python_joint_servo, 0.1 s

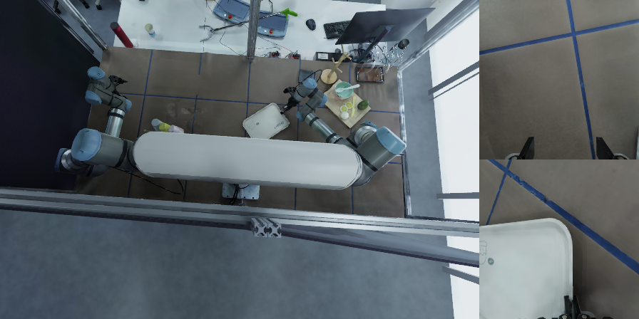R joints 51 -59 63 -48 153 23, 521 -274 35, -32 42 -85, 51 -68 -53, 5. L joints -87 -87 -92 -86 -134 12, 442 849 193, -13 6 -99, -18 -98 -3, 77. Camera -145 16 1581, 18 1 -98, 6 -100 1
right.servo_j([0.882, -1.027, 1.095, -0.831, 2.663, 0.405])
right.gripper.move(0.005)
left.servo_j([-1.516, -1.516, -1.606, -1.494, -2.330, 0.214])
left.gripper.move(0.077)

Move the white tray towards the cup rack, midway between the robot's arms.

right.servo_j([0.805, -0.826, 0.972, -0.823, 2.612, 0.484])
right.gripper.move(0.000)
